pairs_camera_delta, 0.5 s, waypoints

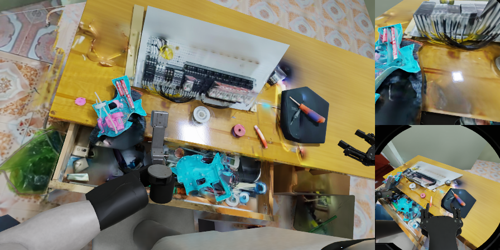R 430 39 618, -53 -55 65, 85 -33 42, 70. L -135 50 816, -26 -35 90, 95 6 30, 57. Camera 811, 30 -29 -91

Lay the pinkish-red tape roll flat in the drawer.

L: position x=+4 y=+17 z=-29 rotation rx=+0.0 ry=+1.3 rz=+3.5 grip=+6
